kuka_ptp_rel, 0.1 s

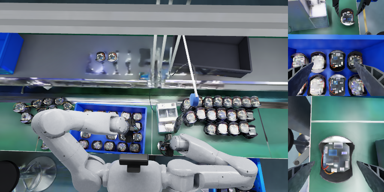R joints -67 -4 18 -138 12 39 32, 154 -176 32, 0 27 -96, 100 0 0, 79. L joints 134 62 -119 -137 -91 18 -7, 223 33 156, -2 -36 -93, -100 3 0, 80. Camera 71 -45 1254, 35 2 -94, 2 -100 -1

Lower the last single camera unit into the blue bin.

R: PTP_REL {A1 0.01, A2 1.52, A3 0.03, A4 0.38, A5 0.75, A6 -2.37, A7 0.07}
R: GRIP(79.7)
L: PTP_REL {A1 -0.05, A2 0.48, A3 -1.04, A4 0.17, A5 -1.07, A6 0.39, A7 0.08}
L: GRIP(79.5)
